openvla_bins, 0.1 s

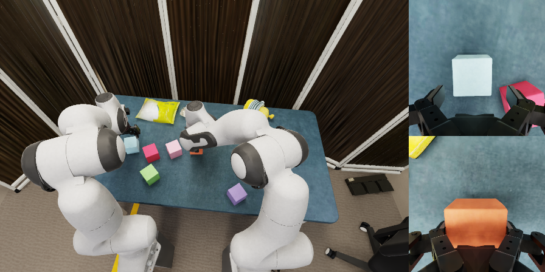R -42 49 1176, 0 54 84, 2 84 -54, 65. L -407 12 1154, 0 52 85, 99 -15 9, 85. Camera 1099, 1 -54 -84

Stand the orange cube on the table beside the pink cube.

126 128 130 129 126 124 78 128 128 128 128 128 128 255
